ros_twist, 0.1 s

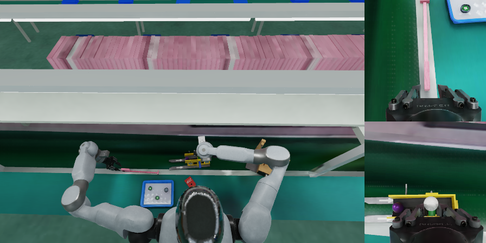R 487 -48 177, 37 4 -93, 10 -99 0, 27. L 414 523 69, -2 -41 -91, -100 5 0, 33. Camera -81 37 1383, 57 3 -82, 2 -100 -2

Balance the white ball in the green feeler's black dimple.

right_twist: {linear: {x: 0.002, y: -0.004, z: 0.003}, angular: {x: 0.00, y: 0.00, z: 0.00}}
right_gripper: {position: 0.021}
left_twist: {linear: {x: 0.000, y: 0.000, z: 0.000}, angular: {x: 0.00, y: 0.00, z: 0.00}}
left_gripper: {position: 0.034}
